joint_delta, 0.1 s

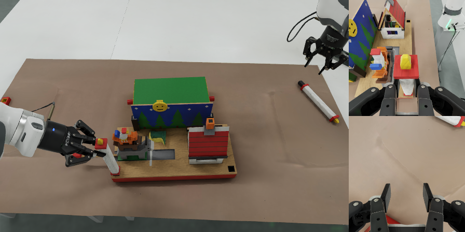R joints -1 13 -9 -88 3 100 36, 625 -495 263, -1 0 -100, -71 -70 1, 51. L joints -20 -57 9 -167 -45 118 96, 284 214 233, 8 -74 -67, -100 -9 -2, 26. Camera -2 -10 827, 57 2 -82, 4 -100 0

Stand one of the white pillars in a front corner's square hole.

R500500500500500500500501 L502501501480494516523474
